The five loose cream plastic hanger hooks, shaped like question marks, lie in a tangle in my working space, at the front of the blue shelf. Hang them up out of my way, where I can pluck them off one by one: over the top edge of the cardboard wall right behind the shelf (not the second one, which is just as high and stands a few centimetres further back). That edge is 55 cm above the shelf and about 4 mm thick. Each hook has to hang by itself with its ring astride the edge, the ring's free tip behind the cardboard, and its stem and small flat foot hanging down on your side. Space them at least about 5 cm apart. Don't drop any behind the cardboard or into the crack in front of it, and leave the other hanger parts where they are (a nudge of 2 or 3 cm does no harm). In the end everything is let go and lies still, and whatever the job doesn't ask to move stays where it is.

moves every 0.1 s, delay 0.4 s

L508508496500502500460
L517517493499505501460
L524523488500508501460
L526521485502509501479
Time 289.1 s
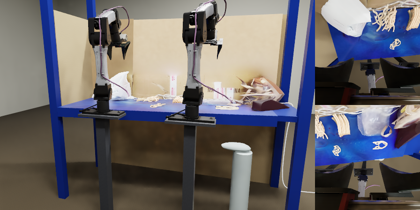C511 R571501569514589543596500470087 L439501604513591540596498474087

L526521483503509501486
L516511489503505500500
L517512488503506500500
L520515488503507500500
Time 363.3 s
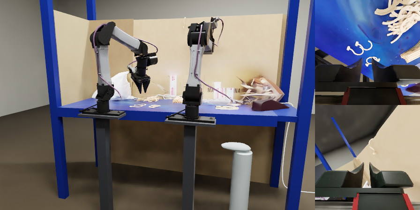C511 R552451626465438570551550570017 L476551587487593535583491555030

L486511490503530505500
L485512490503529505500
L485513489503530505500
L486513490504530504500
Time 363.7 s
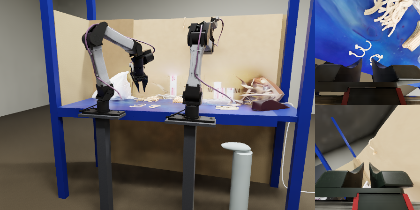C511 R552451626465438570551550570017 L475549586500589545594485529030

L487513490504530504500
L487513489503531504500
L488514488503531503500
L490515488504531502500
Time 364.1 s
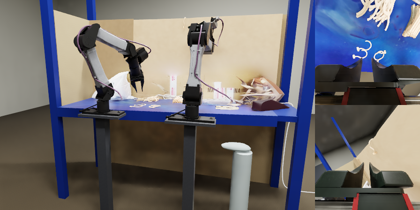C511 R552451626465438570551550570018 L472548585514585550598482502030

L491515487504532502500
L492514487504532502500
L494514488504533501500
L496514488504533500500
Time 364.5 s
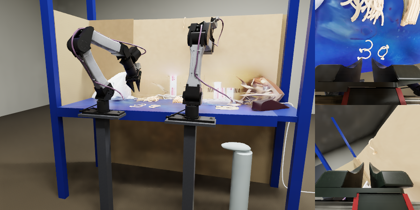C511 R552451626465438570551550570018 L468548584530580551594482472030

L497514487504534500500
L498513486505534499500
L498513486505534498500
L498514485505534498500
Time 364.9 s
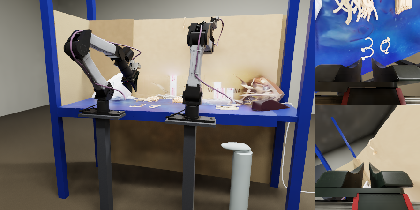C511 R552451626465438570551550570018 L466548583542577547585484451030

L500513485505534497500
L501514486505535497500
L502513487505534496500
L503510490507534495500
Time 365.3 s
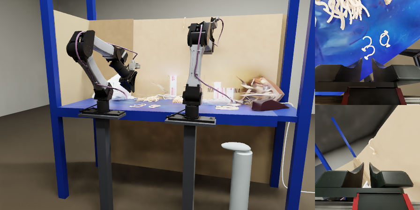C511 R552451626465438570551550570018 L463548581555574539569487429030

L505506493509534494500
L506502497511534493500
L507499501513533492500
L507499503513532491500
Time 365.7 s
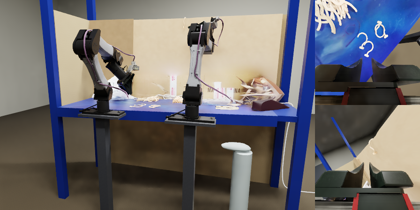C511 R552451626465438570551550570018 L461551577565573524546488412030

L509504504511523492500
L509506505509515493500
L509507503506508494500
L508510498501505495500
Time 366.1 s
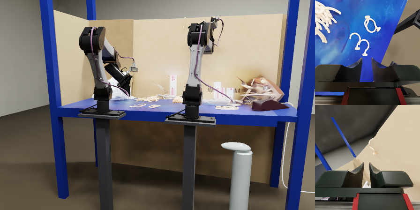C511 R552451626465438570551550570018 L461553574571570505517490402030

L507514495498503496500
L507517491496502496500
L507518489495502497500
L506515487494502497500
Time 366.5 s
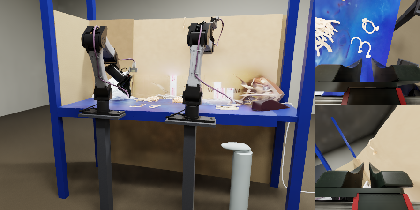C511 R552451626465438570551550570018 L462554577574567503503501400030

L505512487493502497500
L505511488493501497500
L505510488494501497500
L505509488494501497500
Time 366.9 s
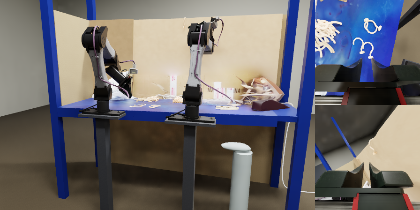C511 R552451626465438570551550570018 L462556579575566504502504400030

L505509488494501497500
L505509489494501497500
L505509489494501497500
L505509489494501497500
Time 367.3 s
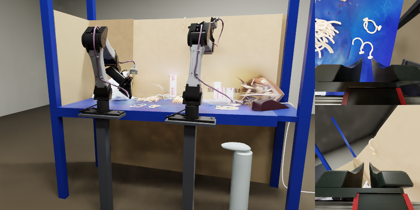C511 R552451626465438570551550570018 L462556578575567503502503400030

L505509489494501497500
L505509489494501497500
L504507490495501497500
L503504494497501498500
L502501497
L501501498
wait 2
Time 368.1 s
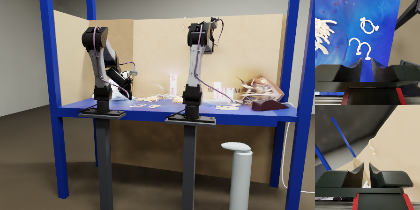C511 R552451626465438570551550570018 L463558576576565500501499400030

L501501498
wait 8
L501506500
L502512500499499500500
L503517499
L503517498
L501516499
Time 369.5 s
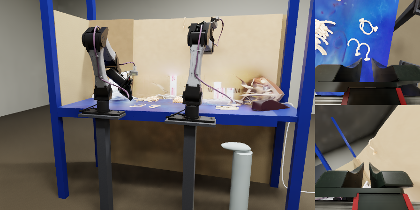C511 R552451626465438570551550570018 L464558576576565499500499400030

L500515499498499502500
L499511500
L499508500
L499506501
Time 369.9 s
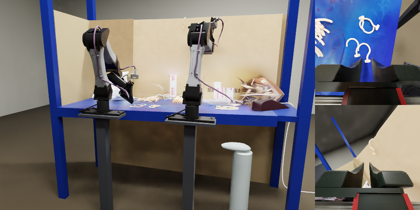C511 R552451626465438570551550570018 L465564576577564500501499400030

L499506500
L499506500
L498506501
L498506500
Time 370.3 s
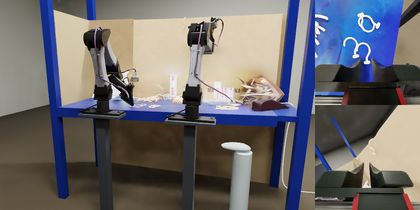C511 R552451626465438570551550570018 L466567575577564499501498400030

L497507499499499503500
L498506499499499502470
L498504498499499502470
L497504497499499502486
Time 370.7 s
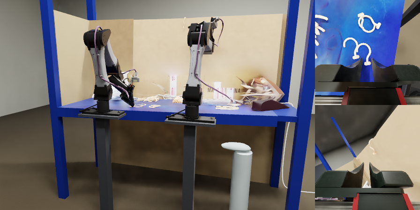C511 R552451626465438570551550570018 L466568576577564499500498400030

L497504497499499502500
L497504497499499503500
L496504497499499503500
L496493498499499503496
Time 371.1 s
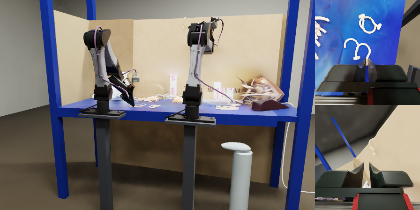C511 R552451626465438570551550570018 L467568576578563500500499400005

L496482498499499503496
L497470502
L500459514506499502496
L500458518508499501496
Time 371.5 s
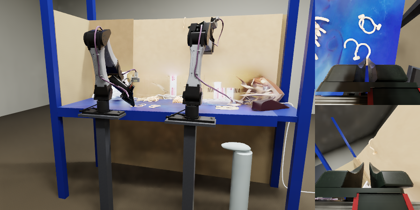C511 R552451626465438570551550570018 L467568576578563499500498400005

L500462516507499501496
L499468513506499501496
L499471512506499502496
L499474511506499501496
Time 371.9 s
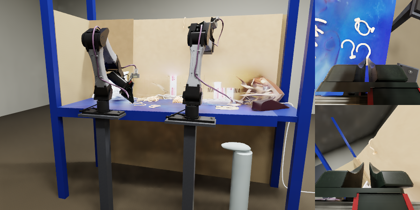C511 R552451626465438570551550570018 L467561572577563496500492400005

L498476511506499501496
L498482510506499502496
L498486511506499502496
L498488510506499502496
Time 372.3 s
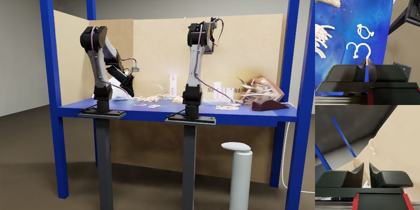C511 R552451626465438570551550570018 L467553573577563496501493400005

L498489510506499502496
L498490509505499502496
L498490510505499502496
L498490510505499502496
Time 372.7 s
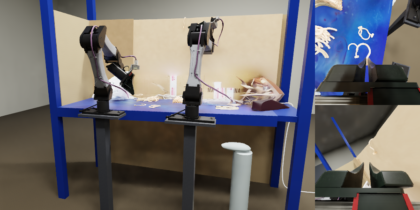C511 R552451626465438570551550570018 L467550574577563496501493400005

L498490510506499502496
L498490510506499502496
L498490509506500502496
L498490510506500502496
L498490510506499501496
L498490510506499501496
R499508492496502498512 L500478510504498498496
R498516483492504496512 L502467511503496494496
R499522476489506493507 L510455516503494489496
R499521471490507490500 L516449518503493485496
R500524472490507489500 L520446517501492483496
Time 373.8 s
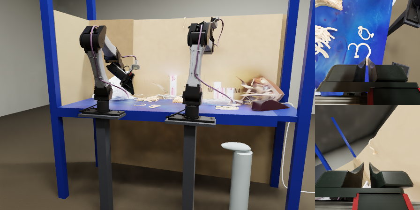C511 R552451626466438571551551569020 L467550573577563496501493400005

R500519482494505491500 L514459513501494487496
R502523486493504491500 L518460512499494488496
R505530487489505491500 L522459514499494488496
R507535483487506491500 L527452515498493486496
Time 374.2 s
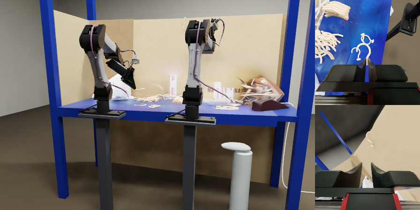C511 R552458619468450580557558559029 L470541576583556499504492400005

R503521485493504491500 L519461509497494489496
R501521485494504490500 L520462507495494490496
R502529486491505490500 L524460510495494489496
R503537484488506490500 L528456512495494487496
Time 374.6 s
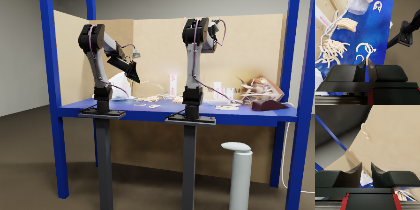C511 R554466613470462587563560548029 L476532581589545505509493401005

R502524488493504491500 L518465507493494491496
R500523488494504490500 L518467507492494491496
R499530487491505490500 L523463512495493490496
R498537485488506490500 L527460515494492488496
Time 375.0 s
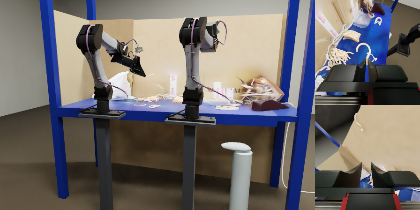C511 R555474608472474593570561538029 L484523586594534508512491401005

R499524490493505490500 L518473513492492493496
R497523490494506490500 L517474516490490493496
R493531489491507490500 L521467520494490490496
R490538486489508490500 L526459523495489488496
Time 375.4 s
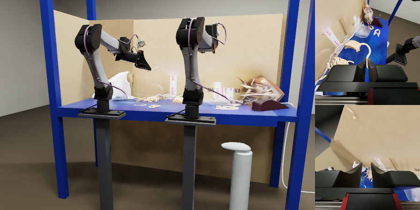C511 R554483603475487596575560528029 L492513588597522509512488401005

R492525492493505491500 L517468519494490491496
R490525492493506491500 L516466521494489490496
R485531491490507491500 L518460523495488488496
R479538487488507490500 L523455525495488486496
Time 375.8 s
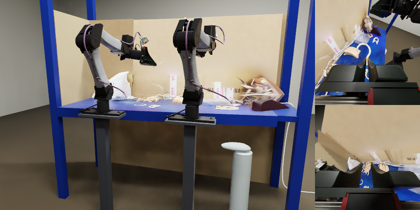C511 R552492598480500598581557517029 L500506591599513511513481403005

R489526492492507491500 L516463522496489489496
R489526492492508491500 L513462522495488488496
R485531491490509492500 L513458523496488487496
R478536488488508492500 L515451525496487484496
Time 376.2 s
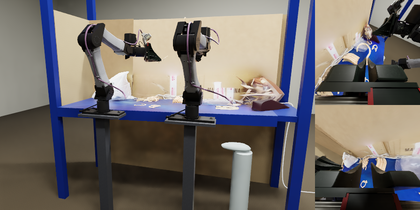C511 R546501593483511598585552508029 L507499594599503515515475404005

R489526492492509493500 L511459522497488487496
R490526492492510493500 L508459522496488487496
R485529491490510493500 L507456523497488485496
R478534488488510492500 L507450524497487483496
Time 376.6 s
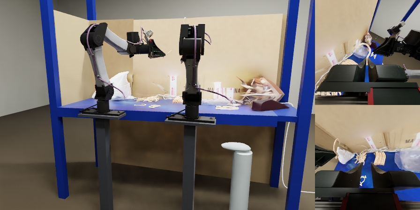C511 R538509589488521597589545501029 L512491598598494520517469406005

R488526492491510494500 L504458520497489486496
R490526492492511494500 L501458521497489485496
R485529491491512494500 L500455522497488484496
R477535489488511494500 L500451523496488482496
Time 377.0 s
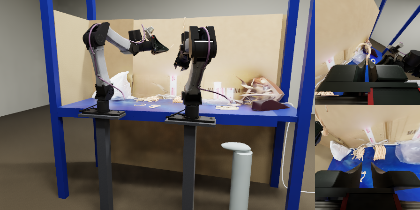C511 R528517584493532595593537494029 L517482603595482527519463409005

R487528492491511495500 L498458519497489485496
R488524494492512495500 L496458520497489485496
R483522493493512495500 L496456522497489483496
R475525492492511494500 L495450523497488481496
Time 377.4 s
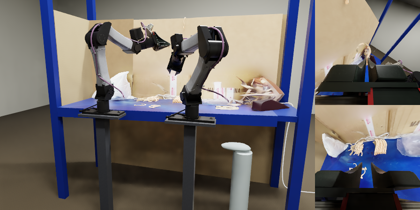C511 R521523581499538592594531488029 L519476606591474532519458411005

R482510498497510497500 L494459520497490484496
R482506501498512498500 L493459522497489484496
R478510501496512497500 L493456525497489483496
R470519499494511496500 L494453528496489481496
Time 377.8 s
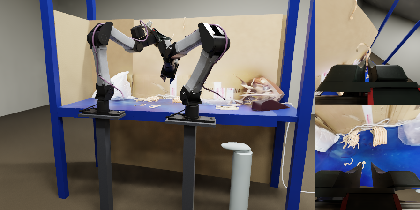C511 R514535577508551586596519479029 L520468610585464538519453414005

R478512501498509499500 L492460522497490484496
R483511504498510499500 L492464520497491485496
R487511506497510498500 L493466519498491486496
R485516506495509497500 L493467519499492487496
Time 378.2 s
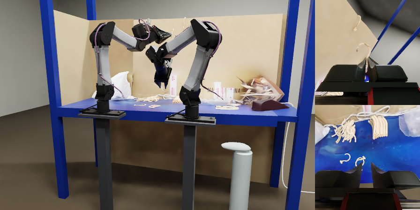C511 R508543574519559579595509471029 L520460615578456545518448416005

R487516505496507497500 L493470518499492488496
R488507505499505499500 L492473514500493490496
R491505506501503500500 L492475511500493491496
R494505506 L492476509500494492496
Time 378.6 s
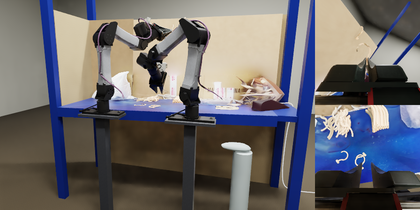C511 R503550573528564572593501463029 L520454620571450550517444419005

R495507506 L492476508501494492496
R497509505 L492477509501495493496
R500511503 L493478509501495493496
R502514502 L493478508501495493496
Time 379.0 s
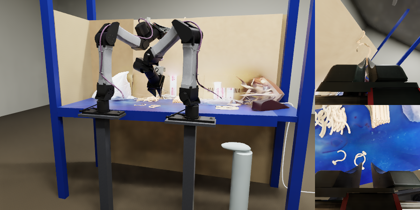C511 R502554574532566568591497459029 L521452623567447553517442420005

R503516500499500496500 L492478508501495493496
R504514499499500496500 L492478507501495493496
R505511499499500496500 L492479506501495494496
R504508499499500496500 L492480505501495494496
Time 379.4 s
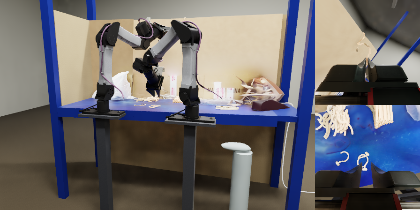C511 R500555575530565569591501459029 L521451624565446553516441421005

R504507499499500496500 L492480505501495494496
R504507499499500496500 L492480504501495494496
R504507499499500496500 L492480504502495495496
R504507499499500496500 L492481504502496495496
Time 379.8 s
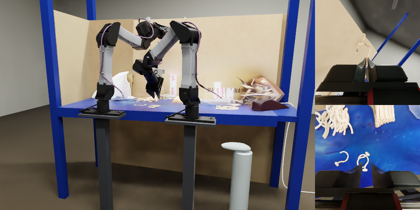C511 R500557576530565569591502459029 L521451625564446554516441421005

R504507499499500496500 L492481504502496495496
R504506499499500496500 L492481504502496495496
R503503500 L492480505502496495496
R502501501 L492481505502495495496
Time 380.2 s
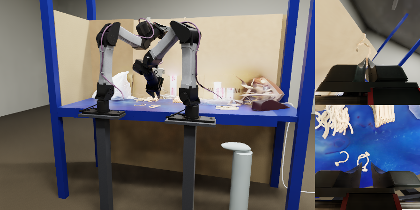C511 R500557576530565569591501459029 L521450625564446554516440421005

L492484504501496495496
L493488504500496496496
L494488504501496497496
L494488503501497497496
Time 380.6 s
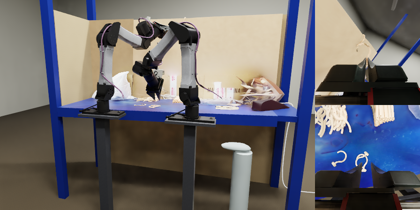C511 R500558575532566568591499459029 L521449625563445554515441421005

L494489503501497497496
L494489503501497497496
L494489503501497497496
L494489503501497497496
